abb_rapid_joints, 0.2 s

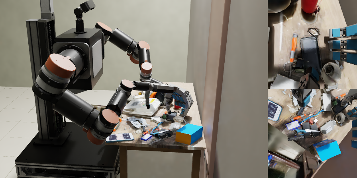R joints 147 -89 9 90 -8 -50 -119, 445 -75 161, -9 -14 -99, -99 -8 10, 141, tips -101 -34 149, -164 -200 127, -135 -220 124, -105 -237 123. L joints -148 -94 -156 -63 -160 -60 68, 542 128 42, -17 9 -98, 96 25 -14, 49, tips -102 61 138, -105 125 139, -78 140 137, -48 150 131. Camera 477 -1714 864, -10 93 -34, 99 10 0
T_ROB_R: MoveAbsJ [147.0,-88.6,9.0,89.6,-7.9,-50.1,-119.4], vmax, fine, tool0;
T_ROB_R: g_MoveTo 141.4;
T_ROB_R: Set_thumb [-101.2,-34.2,149.4];
T_ROB_R: Set_index [-163.8,-200.4,127.0];
T_ROB_R: Set_middle [-135.2,-219.5,124.2];
T_ROB_R: Set_ring [-105.1,-236.6,123.0];
T_ROB_L: MoveAbsJ [-147.8,-94.5,-155.5,-62.9,-159.9,-60.2,67.7], vmax, fine, tool0;
T_ROB_L: g_MoveTo 49.4;
T_ROB_L: Set_thumb [-102.3,61.1,138.2];
T_ROB_L: Set_index [-105.4,125.3,139.3];
T_ROB_L: Set_middle [-77.9,140.2,137.3];
T_ROB_L: Set_ring [-47.9,149.9,131.1];

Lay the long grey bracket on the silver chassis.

T_ROB_R: MoveAbsJ [147.1,-91.0,8.6,85.5,-8.5,-49.4,-118.0], vmax, fine, tool0;
T_ROB_R: g_MoveTo 141.5;
T_ROB_R: Set_thumb [-101.5,-33.7,149.5];
T_ROB_R: Set_middle [-134.7,-218.8,124.7];
T_ROB_R: Set_ring [-105.3,-236.9,122.8];
T_ROB_L: MoveAbsJ [-147.7,-94.8,-155.9,-62.5,-160.7,-61.6,67.9], vmax, fine, tool0;
T_ROB_L: g_MoveTo 54.7;
T_ROB_L: Set_thumb [-102.3,61.3,138.1];
T_ROB_L: Set_middle [-77.9,140.1,137.3];
T_ROB_L: Set_ring [-47.9,149.8,131.1];
